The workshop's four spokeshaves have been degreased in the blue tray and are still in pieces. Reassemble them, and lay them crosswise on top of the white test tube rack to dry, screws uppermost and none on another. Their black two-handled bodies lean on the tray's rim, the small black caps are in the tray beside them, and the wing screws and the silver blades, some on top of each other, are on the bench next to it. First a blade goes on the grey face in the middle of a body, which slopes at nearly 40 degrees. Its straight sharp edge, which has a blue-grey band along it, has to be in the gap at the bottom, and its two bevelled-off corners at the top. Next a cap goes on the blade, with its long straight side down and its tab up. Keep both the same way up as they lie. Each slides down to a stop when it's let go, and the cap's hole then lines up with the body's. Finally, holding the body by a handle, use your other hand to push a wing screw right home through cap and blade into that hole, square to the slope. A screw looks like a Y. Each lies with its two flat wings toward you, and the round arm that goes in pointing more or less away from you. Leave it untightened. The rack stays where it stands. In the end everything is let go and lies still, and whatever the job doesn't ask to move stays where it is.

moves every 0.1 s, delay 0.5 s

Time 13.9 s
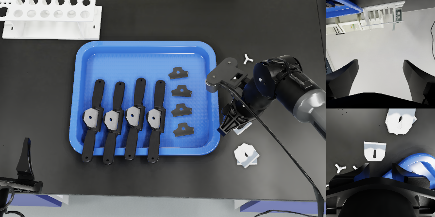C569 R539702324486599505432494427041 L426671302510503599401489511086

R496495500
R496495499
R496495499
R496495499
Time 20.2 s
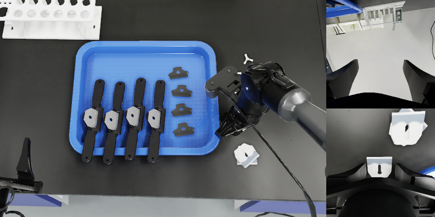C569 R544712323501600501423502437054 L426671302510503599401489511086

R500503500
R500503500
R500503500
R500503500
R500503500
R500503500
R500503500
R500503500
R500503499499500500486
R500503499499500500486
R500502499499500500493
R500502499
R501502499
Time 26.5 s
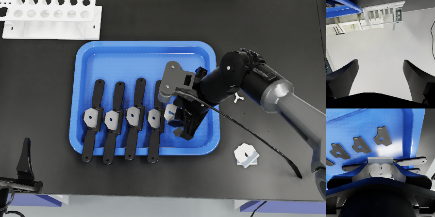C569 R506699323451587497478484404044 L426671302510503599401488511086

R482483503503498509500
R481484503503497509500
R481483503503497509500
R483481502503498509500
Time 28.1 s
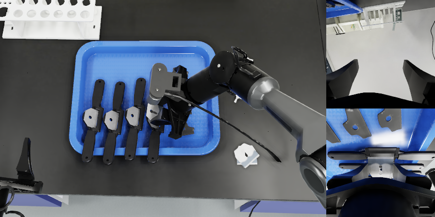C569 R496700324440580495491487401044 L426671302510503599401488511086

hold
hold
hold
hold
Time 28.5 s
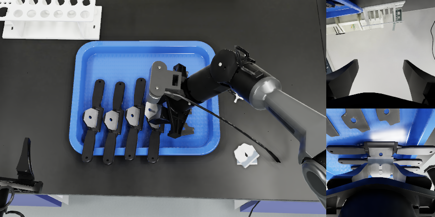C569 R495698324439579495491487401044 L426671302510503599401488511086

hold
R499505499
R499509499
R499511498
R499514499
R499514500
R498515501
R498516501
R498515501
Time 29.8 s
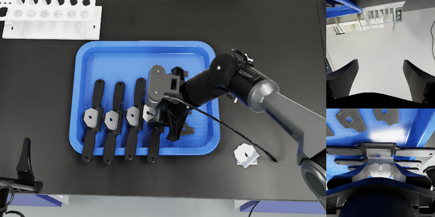C569 R494700323437578495493488401044 L426671302510503599401488511086

R501509502
R501509502
R501507501
R501504500
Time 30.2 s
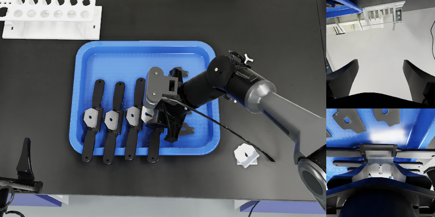C569 R493701323437578495493488401044 L426671302510503599401488511086

R501502500
hold
hold
hold
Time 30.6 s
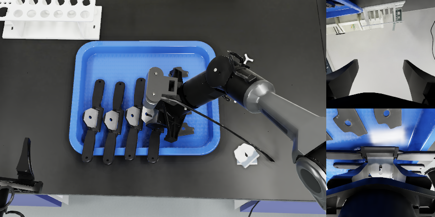C569 R493702323438578495492488401044 L426671302510503599401488511086

hold
R500500500500500500514
R500500500500500499508
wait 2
R505492501500503499500
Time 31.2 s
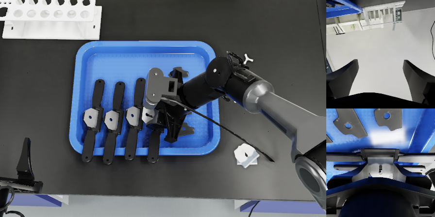C569 R493703323438579495492488401044 L426671302510503599401488511086

R510485502499507498500
R512484503499514496500
R514486503498519495500
R514491504498523494500
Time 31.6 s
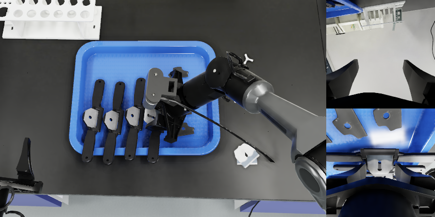C569 R493703323438579495491487401053 L426671302510503599401488511086

R513495504498524493500
R512497505499524493500
R512497506499524493500
R512497507500524493500
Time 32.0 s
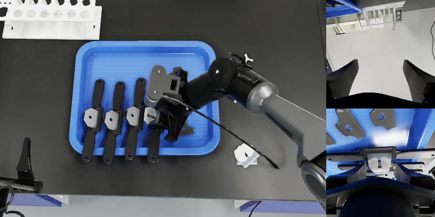C569 R496701323441581499482486403053 L426671302510503599401488511086

R512497508501524494500
R511497509501524494504
R511497510502524494500
R511496511502524493505
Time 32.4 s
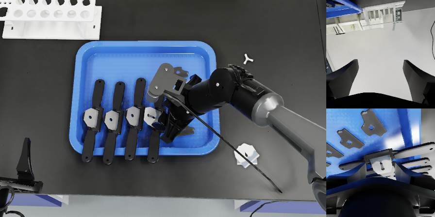C569 R500700323449586509457483412053 L426671302510503599401488511086

R510495511503524493500
R510494511503523493500
R510493512503522494500
R510493512503521494500
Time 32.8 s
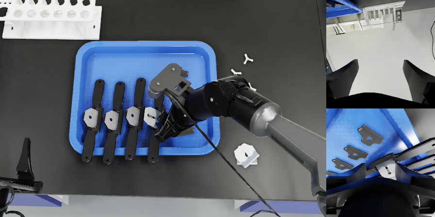C569 R503701322461591516433484427055 L426671302510503599401488511086

R509494512503520493500
R506495512503514495500
R507497512503514494500
R509498512503515493500
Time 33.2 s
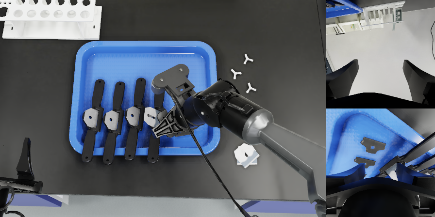C569 R507702322475594522414489449058 L426671302510503599401488511086

R508498511504512493500
R506498511504506495500
R503497512505501497500
R502497512506498497500
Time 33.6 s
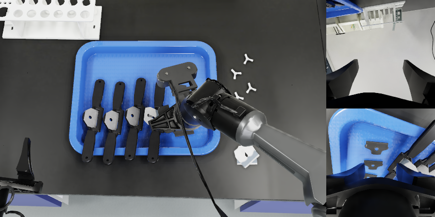C569 R510701323486596524405494471058 L426671302510503599401488511086

R502497512506498497500
R502497512506497497500
R501497510505498498500
R500498507503498499500
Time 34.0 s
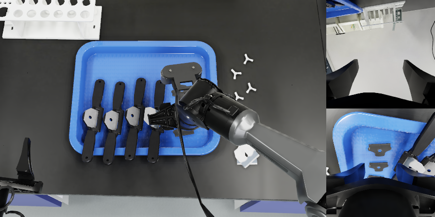C569 R512701322494597523401498484058 L426671302510503599401488511086

R499498504
R499499503
R499499502
hold
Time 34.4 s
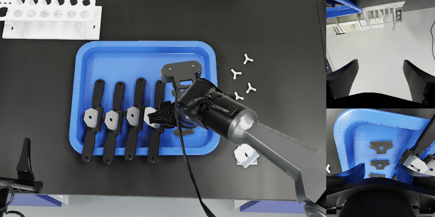C569 R512701324496597525401500484058 L426671302510503599401488511086

hold
hold
hold
hold
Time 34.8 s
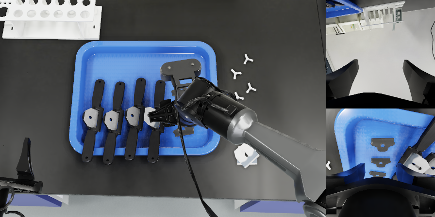C569 R512701325496596527401501483058 L426671302510503599401488511086

R501504492497500500500
R501507485494500499500
R501513481491501498500
R502518478489501498500
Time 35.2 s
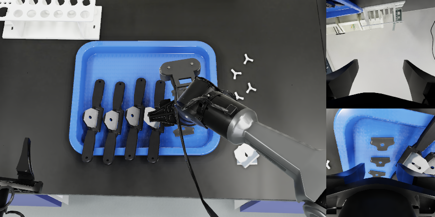C569 R512701325496596527402501482058 L426671302510503599401488511086

R504517481490501497500
R504517483491500497500
R504516485492500497500
R505515486493501498500
R505514487494501498500
R504513489495501498500
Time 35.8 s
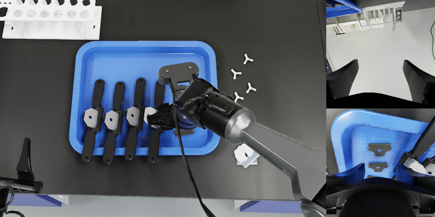C569 R511703323496597522402500482058 L426671302510503599401488511086

R503511491496501499500
R502510492497501499500
R502510492
R502510492
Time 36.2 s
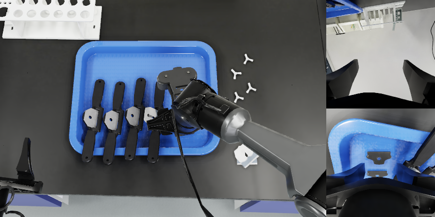C569 R511707320497598517402500481058 L426671302510503599401488511086

R502511492
R502509492
R503507492
R503505492
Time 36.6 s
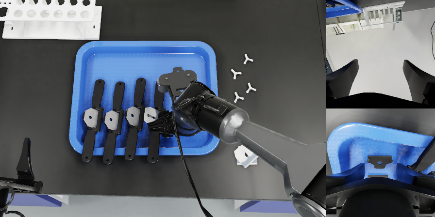C569 R512709320498599516402501482058 L426671302510503599401488511086

R503504492
R503504493
R503504492
R502504493
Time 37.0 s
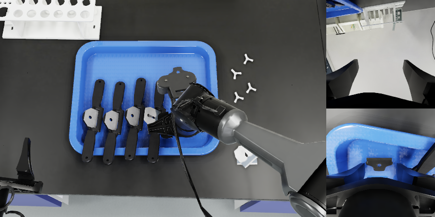C569 R512710320498599516402501481058 L426671302510503599401488511086

R501502495
R501504496
R501505496
R501505496
R501505496
R501505496
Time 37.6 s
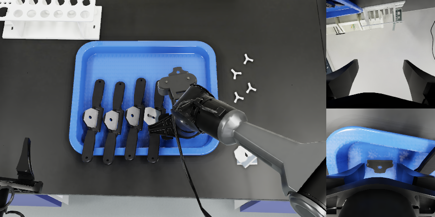C569 R512711319498599515402501482058 L426671302510503599401488511086

R501505496
R502505496
R502505497
R501505496
R501505496
R501505496499501500479
R501505496499501500479
R501504497499500500490
R501506497
R501496499499498500500
R501485500500497501500
R498479502503490504506
R495474504505485507500
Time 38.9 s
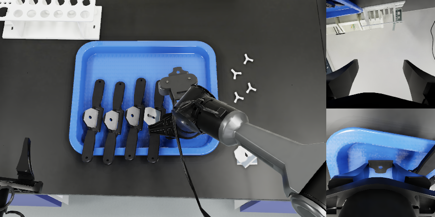C569 R512711319498599516402500483042 L426671302510503599401488511086

R494474507508480509500
R492478509509479511500
R490481510510479512500
R489482510510479513500
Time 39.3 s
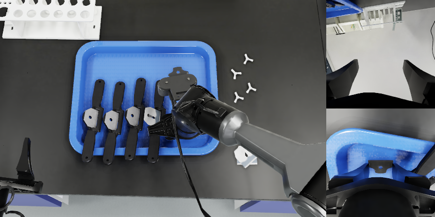C569 R512711318497599515402500482042 L426671302510503599401488511086

R487482511510479513500
R486482511511479513500
R486482512511479514500
R486482512511480514500
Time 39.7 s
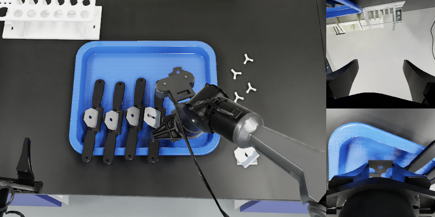C569 R510705318486598517408493461042 L426671302510503599401488511086

R485482513511480514500
R484482513511480514500
R485483512511480514500
R485485511510481514500
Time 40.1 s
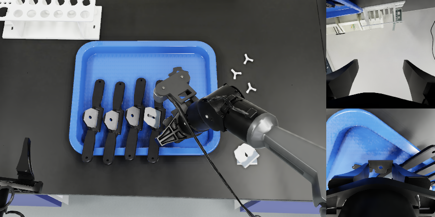C569 R508704318470594517422486439042 L426671302510503599401488511086

R485488511509481514500
R485491510508481513500
R486491507506481512500
R485490505505482512500
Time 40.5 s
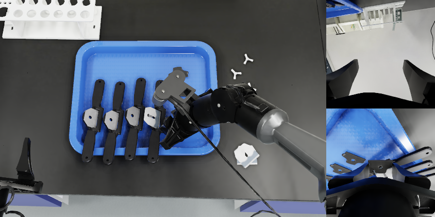C569 R504701319454588514441482421042 L426671302510503599401488511086

R486487505504485512500
R485486505504486512500
R485485504504485513500
R485485503503486512500
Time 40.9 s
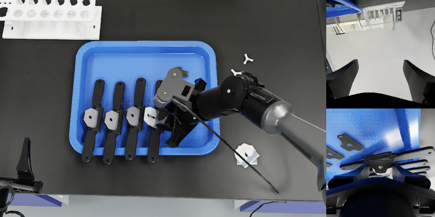C569 R501701322442581510462485409042 L426671302510503599401488511086

R488484502502491510500
R490484501500496508500
R492483501499499508500
R492483501498499507500
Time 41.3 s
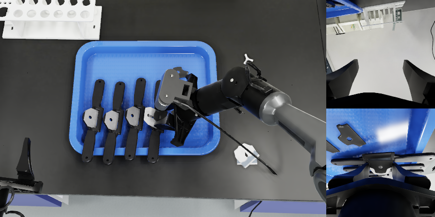C569 R498702323435576503480487403042 L426671302510503599401488511086

R492484500498499507500
R492484500498499507500
R494487500498500505500
R496491500499500504500
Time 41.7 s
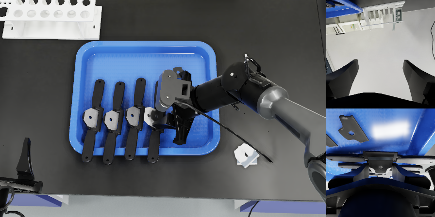C569 R497702323432573500490490401042 L426671302510503599401488511086

R498495500
R499497500
hold
hold
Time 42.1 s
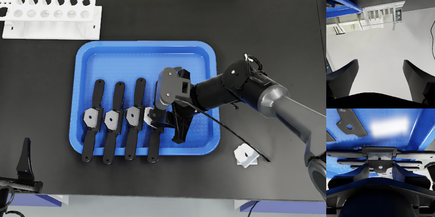C569 R496700323429571498491489401042 L426671302510503599401488511086

hold
R500503500
R499506500
R499509500
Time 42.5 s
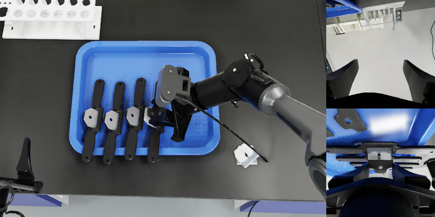C569 R495698323428569498491487401042 L426671302510503599401488511086

R500512499
R501512499
R500513499
R499514499
R499513498
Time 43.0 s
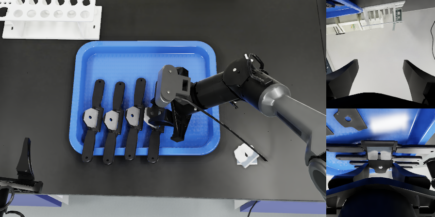C569 R494698323427568498492488401042 L426671302510503599401488511086

R499511498
R500509497
R500509497
R501508497
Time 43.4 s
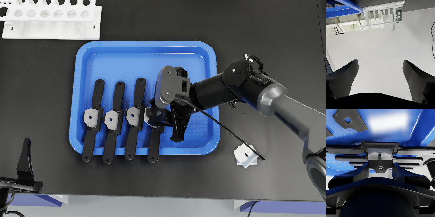C569 R494699324426568498492488401042 L426671302510503599401488511086

R501508497
R501507498
R500504499
hold
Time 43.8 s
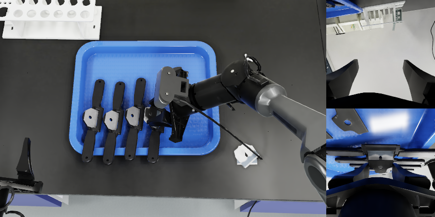C569 R493700324426568498492488401042 L426671302510503599401488511086

hold
hold
hold
R500500499500500499514 L509503500495505497500
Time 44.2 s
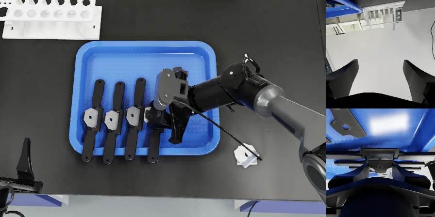C569 R494702323427569498491488401042 L426671302510503599401488511086

R500500499500500499508 L518505501490509494500
L525507501486512492500
L528503500484513491500
R507491502501502499500 L529501500483512492500
R512483503502504498500 L529501500482512493500
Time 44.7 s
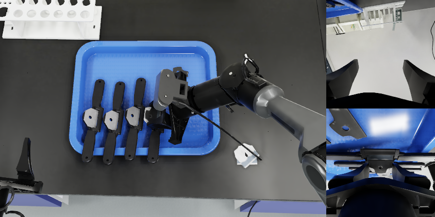C569 R494702323427569498491488401045 L426671302511503599401489511086

R519481506505510494500 L529502500481511494500
R524483509508515491500 L530503500480510495500
R527489511510519490500 L532504500479509497486
R527493512511521491500 L533504500479508498486
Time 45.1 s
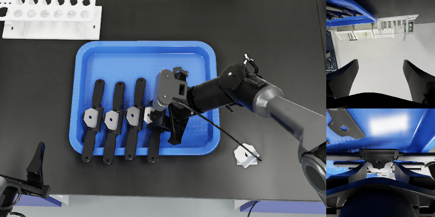C569 R494703323428569498491487401051 L434675302524518596403497524086

R527494513512522492500 L535505500479506501484
R528494515514522493500 L535506500479504503490
R529494517516522495494 L537506501480501505485
R530493519517522497494 L538507501481500508489
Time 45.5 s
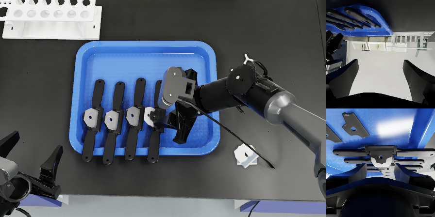C569 R499698324433574508480493402051 L443678302536537586407509536082

R521493518514516498500 L526504500487499506495
R520493519514515499500 L525505500490497507490
R522492520516515499500 L528507500490496509490
R522492520516514500500 L528505501491495509495
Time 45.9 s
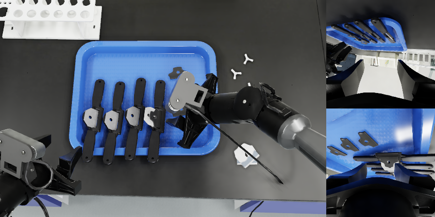C569 R508697325444578529459504409049 L455681301543557570410518540060

R524491522518515501493 L528505502494492510495
R527490523519516502493 L529505501496490511495
R523490522518514502500 L521503502498491510500
R526489522519514505500 L520501503501489509500
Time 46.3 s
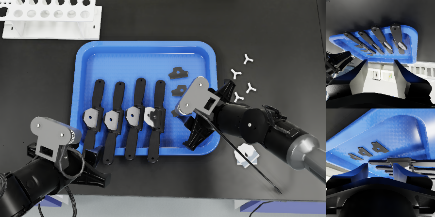C569 R515697326452576545443512419046 L467684301539571559409519537046

R529489523522515507500 L521500503503488509500
R533490524523516511500 L521499504505487508500
R531488525522515512500 L516496505507487507500
R519486522519509510500 L505492506507490506500
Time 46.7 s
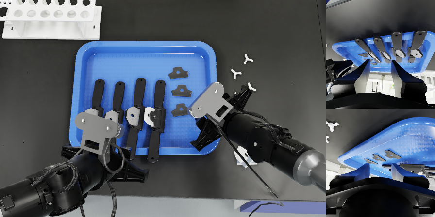C569 R523699328460571559430518431040 L480688300529580553406514530039

R513489519516506510500 L499489507507491505500
R510491518515504510500 L495487507507492505500
R508492517514504510500 L494486507508492504500
R504490515513502509500 L493485507508493504500
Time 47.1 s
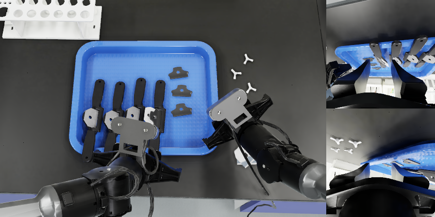C569 R534701331469561573417520448040 L492692300519582554403509521039

R499487513513500506500 L490484508507494504500
R496487512512498506500 L486482508507495505500
R495488511511498506500 L484481508506496505500
R495490511510498507500 L483481508506496505500
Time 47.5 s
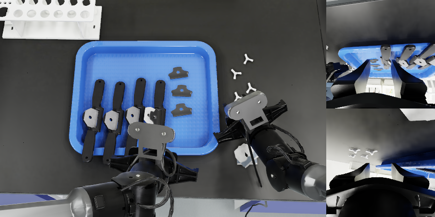C569 R541704333473553580410515460040 L498695300515581556401507516039

R495490511510498507500 L484481508506496504500
R495490511510498507500 L483482508506496504500
R494488510511497506500 L485483506505497504500
R492486509511496505500 L487487505504497503500
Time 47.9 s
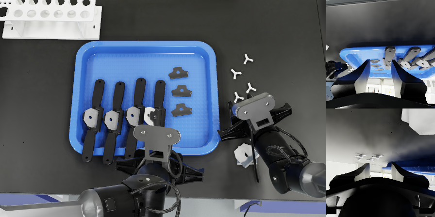C569 R544705335475550583407510465040 L499695299514581558401507513039

R491484509511496504500 L490492503503498503500
R490483509511496503500 L493497502501498502500
R491483509511496503500 L496499500
R491482508511496503500
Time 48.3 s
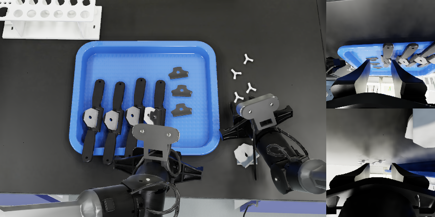C569 R546708335475550583405505468040 L498694301512579560401505512039

R492483508510497503500
R494485507508498502500
R496488505506499502500
R498490504505499501500
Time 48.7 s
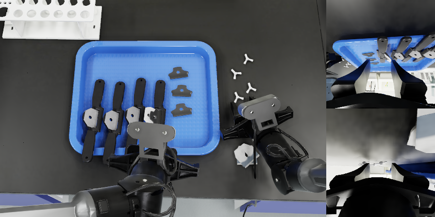C569 R546708336474549583405504468040 L496691301509578562401503511039

R499493503504500501500
R499496502
R500498501
hold
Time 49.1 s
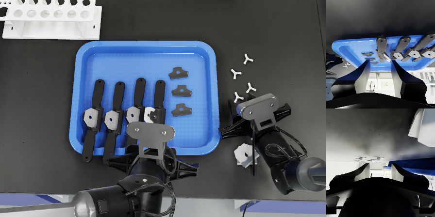C569 R544706337471544585406504466040 L495691302509578562401503510039

hold
R502502503494500498500 L501508506
R504503506489500496500 L501516512
R504506507489500496500 L502522517
